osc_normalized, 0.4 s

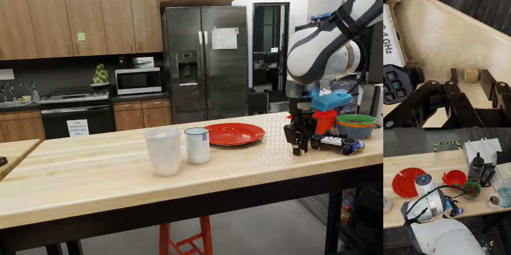R 439 -72 15, -1 -1 -100, -1 100 -1, 35. Camera 3 605 314, 80 -53 -27, -57 -82 -7

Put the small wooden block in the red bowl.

[-0.001, 0.002, -0.001, 0.000, 0.000, 0.000, 0.21]
